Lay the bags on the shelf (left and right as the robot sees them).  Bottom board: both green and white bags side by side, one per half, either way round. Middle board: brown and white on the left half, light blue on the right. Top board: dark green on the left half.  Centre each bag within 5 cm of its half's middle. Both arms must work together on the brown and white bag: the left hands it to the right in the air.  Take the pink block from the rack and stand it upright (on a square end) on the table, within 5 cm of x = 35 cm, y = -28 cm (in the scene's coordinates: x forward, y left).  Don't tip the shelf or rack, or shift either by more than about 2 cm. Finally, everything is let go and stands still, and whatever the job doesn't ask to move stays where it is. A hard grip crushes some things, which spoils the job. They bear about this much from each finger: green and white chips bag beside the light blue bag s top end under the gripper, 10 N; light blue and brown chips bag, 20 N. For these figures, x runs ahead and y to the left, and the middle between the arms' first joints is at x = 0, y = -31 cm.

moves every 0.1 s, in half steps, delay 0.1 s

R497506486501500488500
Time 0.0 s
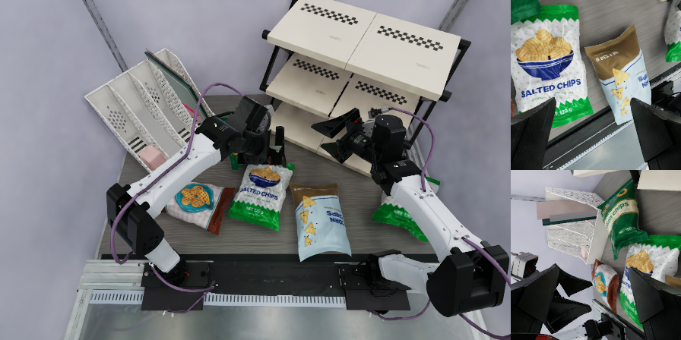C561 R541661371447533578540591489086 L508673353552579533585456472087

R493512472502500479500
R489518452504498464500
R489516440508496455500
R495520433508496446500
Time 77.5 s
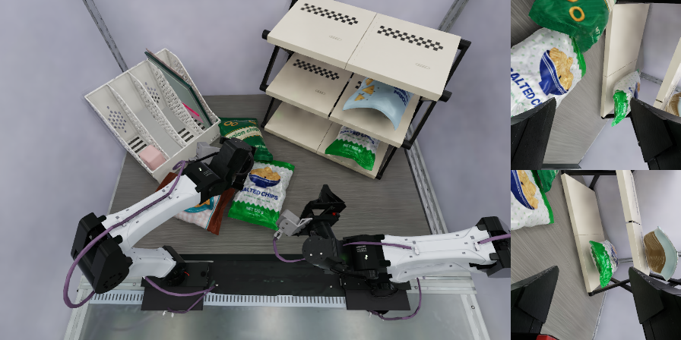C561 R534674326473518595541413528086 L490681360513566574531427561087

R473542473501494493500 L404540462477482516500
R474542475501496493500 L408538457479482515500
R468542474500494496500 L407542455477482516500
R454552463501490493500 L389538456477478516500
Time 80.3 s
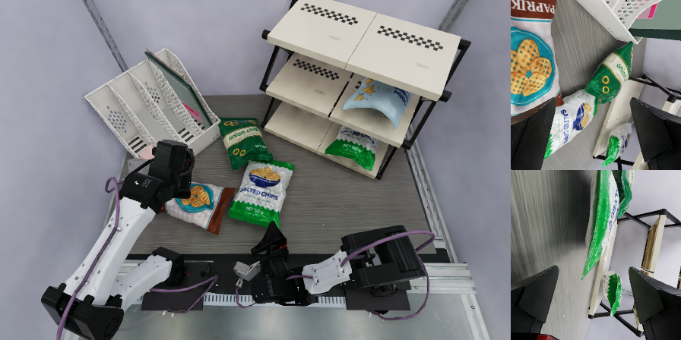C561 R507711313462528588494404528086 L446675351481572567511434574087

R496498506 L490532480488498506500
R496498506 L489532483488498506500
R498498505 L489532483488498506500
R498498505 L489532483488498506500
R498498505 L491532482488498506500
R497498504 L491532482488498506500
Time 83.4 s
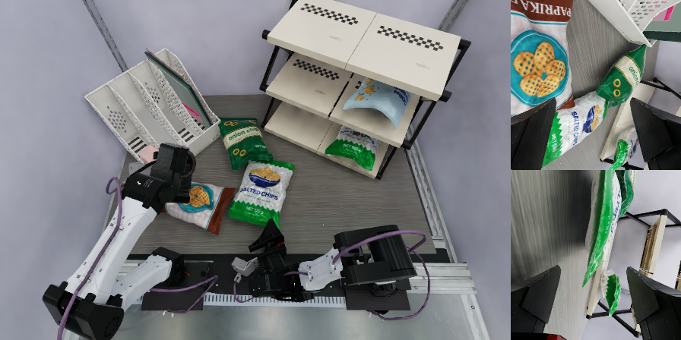C561 R506714318465528589491404527080 L445679349479576562512439578087

R473502525501496511500
R472500524499496512500
R477502521500496509500
R479500520501498511500
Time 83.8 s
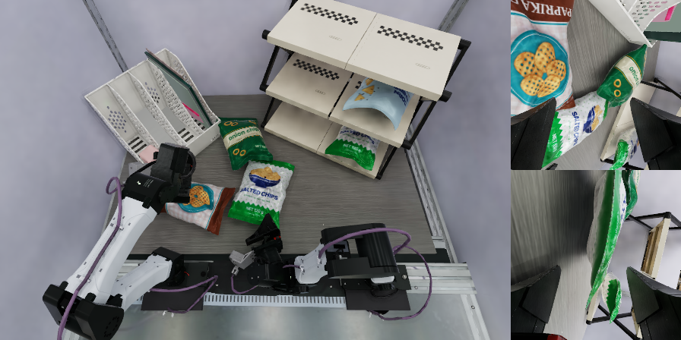C561 R504717323466528590491404526080 L445679349479576562512439578087

R479498515501496511500
R480498515500498509500
R482496514498498510500
R482496514498498510500
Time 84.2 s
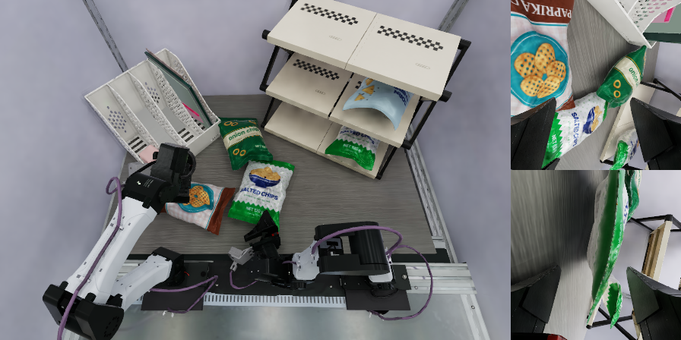C561 R502718326465527590491404526080 L445679349479575562512439578087

R485498510500498509500
R489498505499498507500
R489496501499498507500
R491492500500498509500
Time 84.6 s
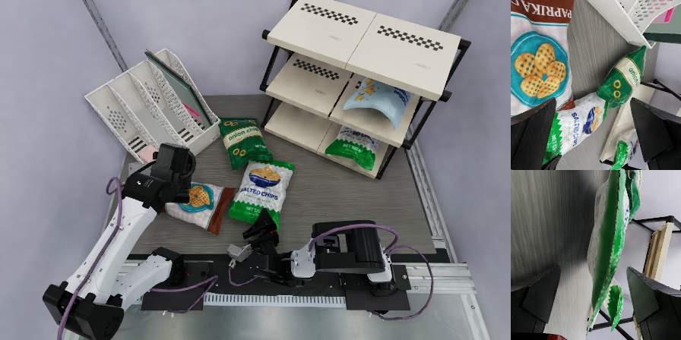C561 R502718327465528590491404526080 L445679349479575562512439578087

R491492500500498509500
R493492499500498509500
R495494498499498507500
R495494498499498507500
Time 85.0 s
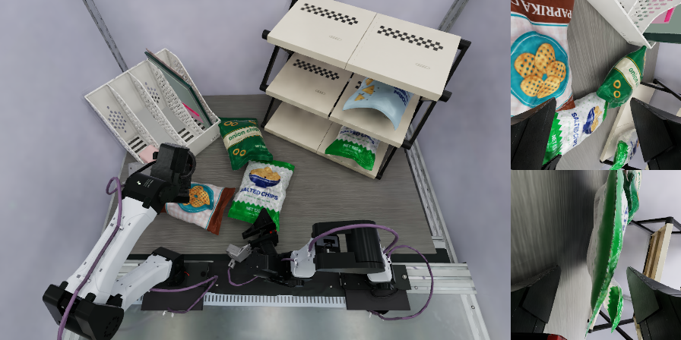C561 R501718327465527589492404526080 L445679349479575562512439578087

R496494500499500507500
R496494500499500507500
R496494500499500507500
R496494500499500507500
R496494500499500507500
R496494500499500507500
R497494499501500506500
R497494499501500506500
R497496499
hold
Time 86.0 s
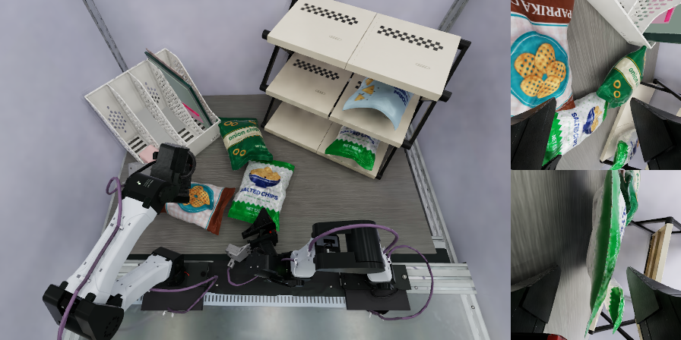C561 R500717327464526589494404526080 L445679349479575562512439578087

hold
hold
hold
R497502508
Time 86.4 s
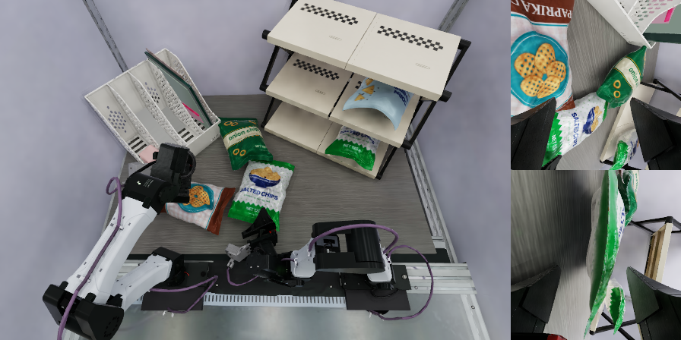C561 R500717327463526589495404526080 L445679349479575562512439578087

R495504516
R493506522
R493504517
R491504514
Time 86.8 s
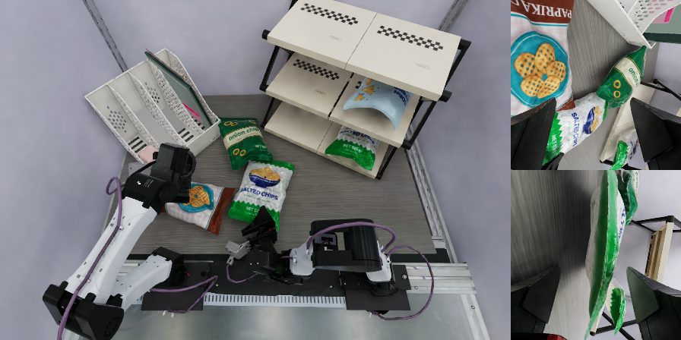C561 R500718329464526590496404526080 L445679349479575562512439578087

R490502512
R488504515
R489504519
R491504514
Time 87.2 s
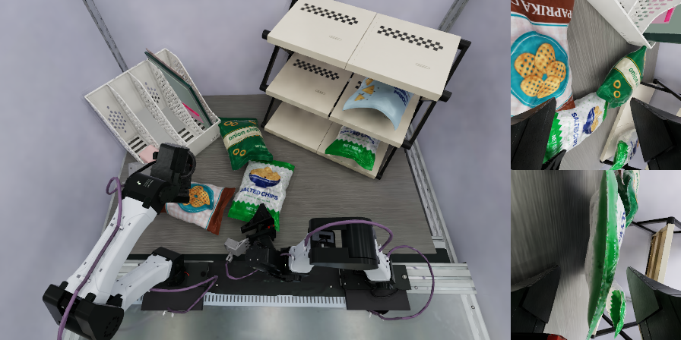C561 R499718332464526590496404526080 L445679349479575562512439578087

R493502508
R495502503
R496504500499496498495
R496504500499498498495
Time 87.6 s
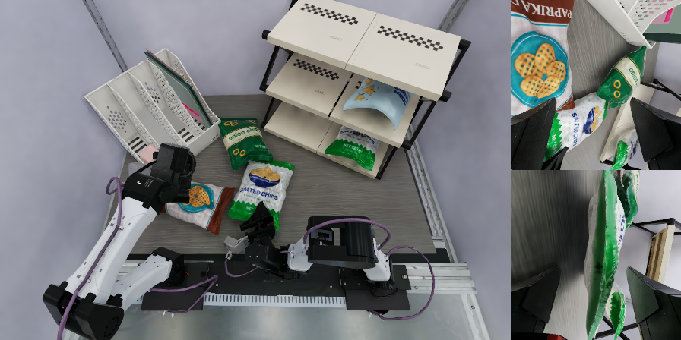C561 R498718333464526590496404526079 L445679349479575562512439578087

R496504502499498498493
R498502501499498498493
R498504501499498498493
R498502501499498498493
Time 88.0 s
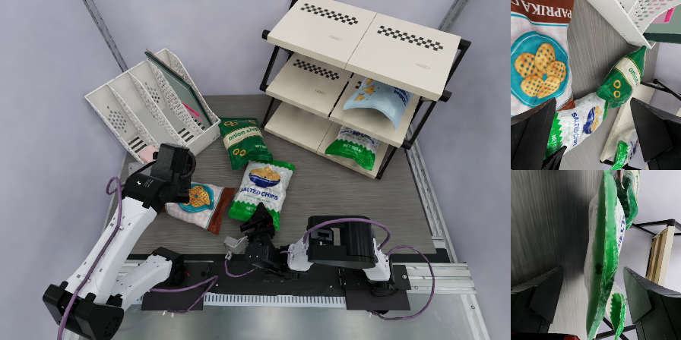C561 R498718333463526589496404526069 L445679349479575562512439578087

R498502501501500497493
R500502500501500497493
R500502500501500497493
R500502500501500497493
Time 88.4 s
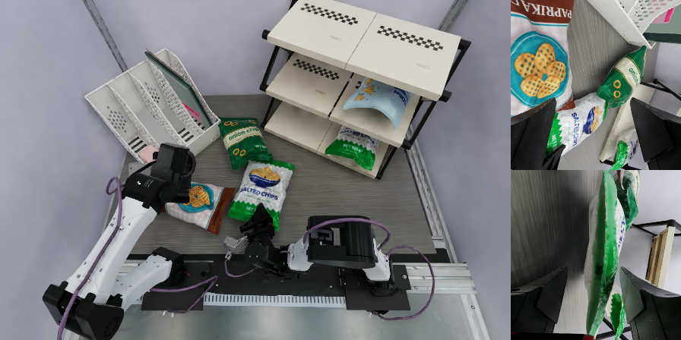C561 R498718333463526589496404526060 L445679349479575562512439578087

R500502500501500497493
R500502500501500497493
R500502500501500497493
R500502500501500497493
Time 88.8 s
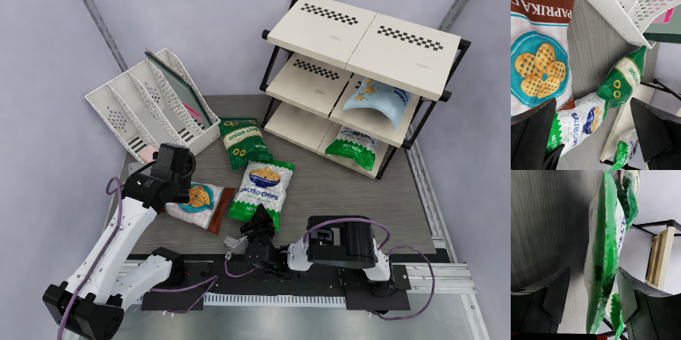C561 R498718333463526589496404526053 L445679349479575562512439578087

R500502500499500498493
R500502500499500498493
R500502500499500498495
R500502500499500498495
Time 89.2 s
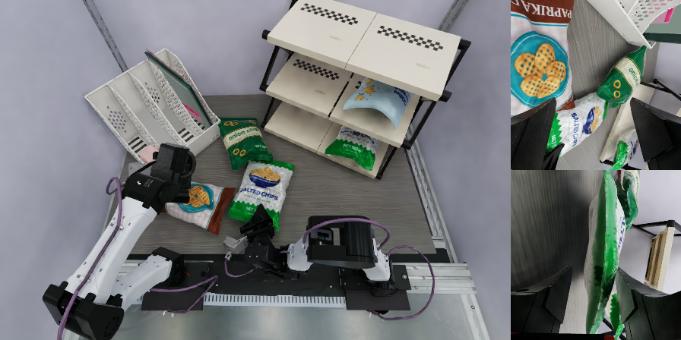C561 R498718333463526589496404526051 L445679349479575562512439578087

R500502500499500498507
hold
hold
hold
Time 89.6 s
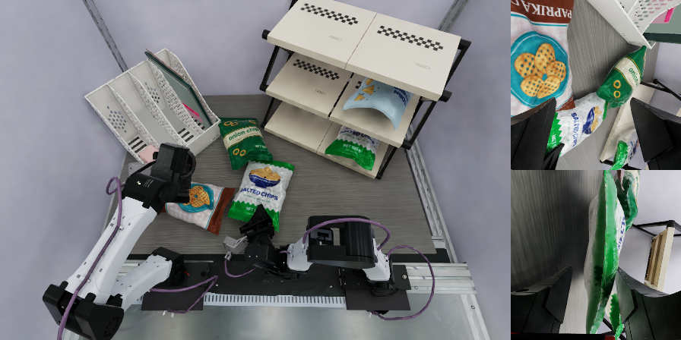C561 R498718333463526589495404526051 L445679349479575562512439578087

hold
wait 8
R515502499500492500500
R524500499500486500500
R531500500500482500500
